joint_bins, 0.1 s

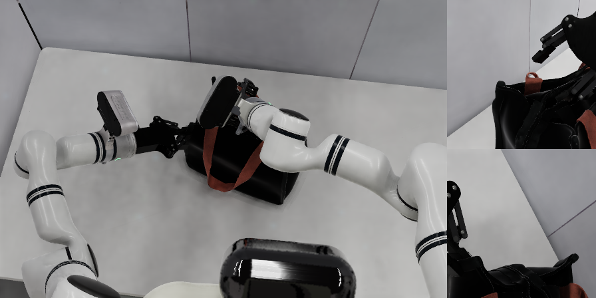R joints 83 108 -135 -60 -140 -56 191, 511 96 202, 59 29 -75, 79 -39 47, 60. L joints -25 -111 48 58 113 86 -93, 442 192 165, 48 -72 -50, -83 -56 0, 6. Camera -85 54 1224, 43 5 -90, 11 -99 0

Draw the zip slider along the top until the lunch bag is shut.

128 128 128 127 128 128 128 255 128 128 128 128 128 128 128 0
